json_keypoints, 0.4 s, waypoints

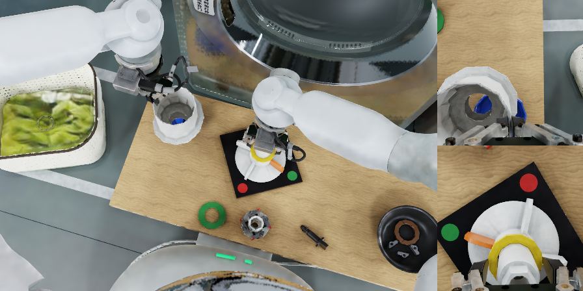R 471 4 207, 0 0 -100, 2 100 0, 61. L 457 260 373, 0 1 -100, 3 100 1, 3. Camera 105 22 1264, 31 8 -95, 26 -97 0
{"right": {"points": [471.3, 4.0, 326.6, 470.7, -36.6, 206.6, 472.1, 44.8, 206.6]}, "left": {"points": [457.0, 258.9, 492.9, 457.7, 271.2, 373.0, 457.0, 248.2, 372.8]}}

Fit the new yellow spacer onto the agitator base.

{"right": {"points": [469.6, 4.2, 325.7, 468.9, -42.1, 205.7, 470.3, 50.5, 205.7]}, "left": {"points": [457.0, 258.9, 492.9, 457.6, 269.7, 372.9, 457.0, 249.7, 372.8]}}
